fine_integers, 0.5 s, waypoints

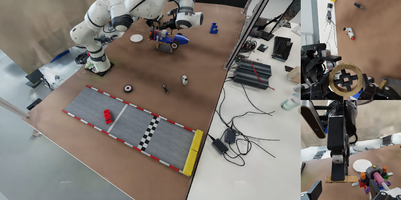R 367 -125 291, -90 15 -40, 19 98 -7, 88. L 347 -132 288, 80 -17 -58, -58 7 -81, 63. Camera 846 -1128 869, -28 48 -83, 87 49 -2
36738,-12500,29084,-2308,-19710,-577,8800,34706,-13207,28802,-15475,18156,-9793,6350

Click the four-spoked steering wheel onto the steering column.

35159,-13026,28853,-2127,-19785,-651,8756,34704,-13202,28793,-15475,18160,-9798,2401
